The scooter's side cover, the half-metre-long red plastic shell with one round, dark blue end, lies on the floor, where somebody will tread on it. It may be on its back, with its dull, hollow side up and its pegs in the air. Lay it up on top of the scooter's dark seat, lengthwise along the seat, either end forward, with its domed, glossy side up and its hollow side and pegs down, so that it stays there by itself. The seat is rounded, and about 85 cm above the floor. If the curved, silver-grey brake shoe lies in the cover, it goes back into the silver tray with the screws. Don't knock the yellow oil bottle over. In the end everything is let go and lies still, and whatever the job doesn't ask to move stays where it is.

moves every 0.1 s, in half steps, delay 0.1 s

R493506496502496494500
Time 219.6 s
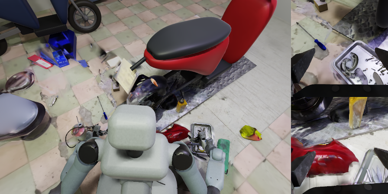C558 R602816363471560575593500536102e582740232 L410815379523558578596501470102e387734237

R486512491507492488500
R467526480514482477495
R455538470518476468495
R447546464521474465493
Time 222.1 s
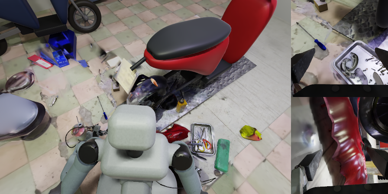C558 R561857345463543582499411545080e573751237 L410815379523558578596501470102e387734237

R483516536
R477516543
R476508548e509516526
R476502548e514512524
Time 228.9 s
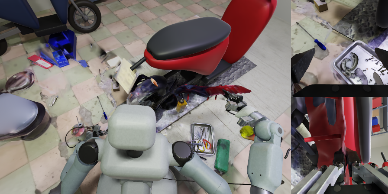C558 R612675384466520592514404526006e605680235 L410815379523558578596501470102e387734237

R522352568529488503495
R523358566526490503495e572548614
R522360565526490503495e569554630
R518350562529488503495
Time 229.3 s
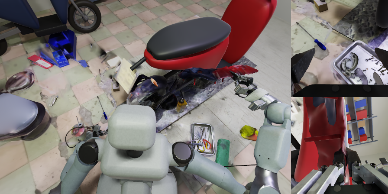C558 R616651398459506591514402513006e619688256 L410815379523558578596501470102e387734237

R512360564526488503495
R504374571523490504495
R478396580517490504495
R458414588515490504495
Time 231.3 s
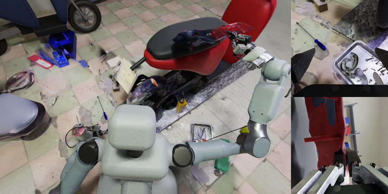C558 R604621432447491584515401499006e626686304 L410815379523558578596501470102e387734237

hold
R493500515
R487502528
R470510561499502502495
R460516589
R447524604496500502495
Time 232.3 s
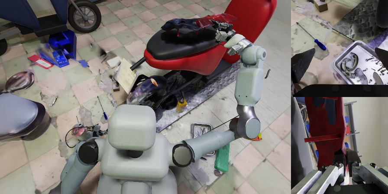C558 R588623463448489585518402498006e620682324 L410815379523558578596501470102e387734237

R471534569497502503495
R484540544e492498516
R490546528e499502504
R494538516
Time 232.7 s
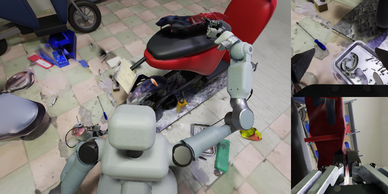C558 R583629473449488585520402498006e617681331 L410815379523558578596501470102e387734237

R498526509
R503522497488498495515
R505522488479498491515
R510520488476500491526
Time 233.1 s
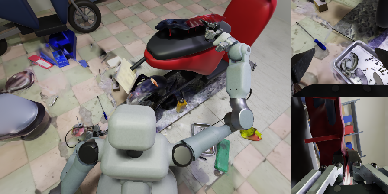C558 R583632472448495585517402505016e617680332 L410815379523558578596501470102e387734237

R508522491476498491518
R506524492476498491526
R507526495476500491518
R507528495475500490527
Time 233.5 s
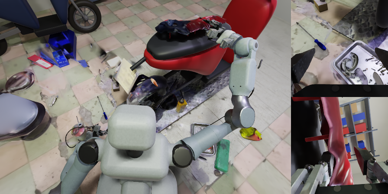C558 R584634470447511584512403521047e615675334 L410815379523558578596501470102e387734237

R505528497474498491518
R506526499475498492526
R507528501476500491518
R507534495484502494511
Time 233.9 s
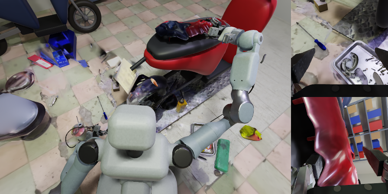C558 R583638470446526580506406535072e612671337 L410815379523558578596501470102e387734237

R506538489494502498500
R506538492
R506532499494500498500
R502522501
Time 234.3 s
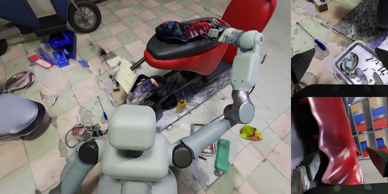C558 R584640468446529579506407537079e612671336 L410815379523558578596501470102e387734237

R503522503
R503520503
R504520501
R503516503
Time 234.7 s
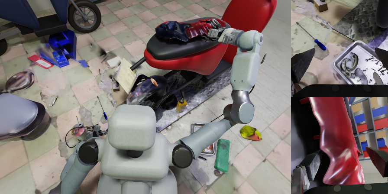C558 R584642468446530579506408538079e612671336 L410815379523558578596501470102e387734237

R502510501
R502506501
hold
hold
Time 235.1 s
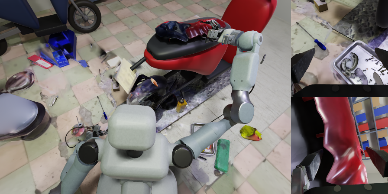C558 R584643469447531579505408539079e612671336 L410815379523558578596501470102e387734237

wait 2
R505500491
R511500483
R526496462
R536492447
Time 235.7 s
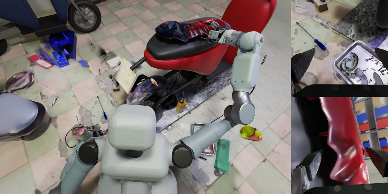C558 R586644465447532578505409540079e614672333 L410815379523558578596501470102e387734237

R549482429
R553478417
R554470413
R553464414
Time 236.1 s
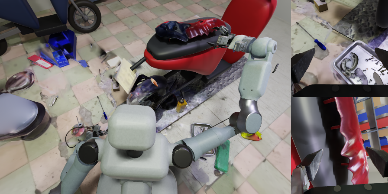C558 R597642450447532579505409540079e619673324 L410815379523558578596501470102e387734237

R541464432e514490455
R532468449e509486464
R519486474
R510492491
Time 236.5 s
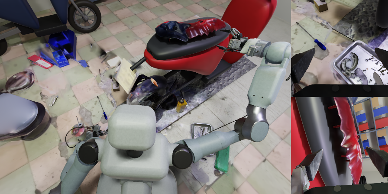C558 R603637440447531579505408540079e621673317 L410815379523558578596501470102e387734237

hold
hold
hold
hold
hold
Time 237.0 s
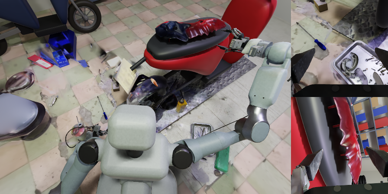C558 R603636440447531579505408539079e622673317 L410815379523558578596501470102e387734237

hold
hold
hold
hold
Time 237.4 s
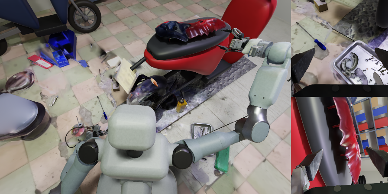C558 R603636440447531579505408539079e622673317 L410815379523558578596501470102e387734237

hold
hold
hold
hold
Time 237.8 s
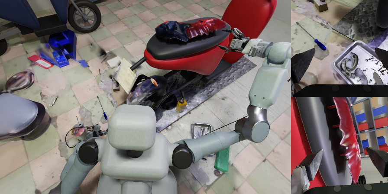C558 R603636439447531579505408539079e622673317 L410815379523558578596501470102e387734237

hold
hold
hold
hold
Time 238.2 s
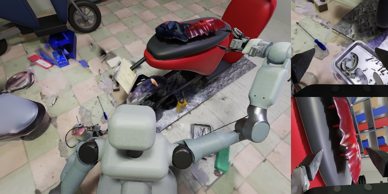C558 R603636439447531579505408539079e622673317 L410815379523558578596501470102e387734237

done
